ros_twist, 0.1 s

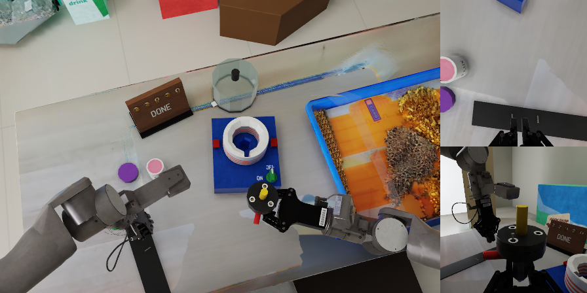R 318 -110 160, 54 84 1, 84 -54 -1, 20. L 374 126 83, 5 -20 -98, -98 -22 0, 7. Camera 160 26 985, 34 -11 -93, -31 -95 0

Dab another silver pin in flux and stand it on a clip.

right_twist: {linear: {x: -0.012, y: 0.004, z: -0.001}, angular: {x: 0.00, y: 0.01, z: 0.11}}
right_gripper: {position: 0.000}
left_twist: {linear: {x: 0.001, y: 0.041, z: -0.047}, angular: {x: 0.28, y: 0.11, z: -0.03}}
left_gripper: {position: 0.007}
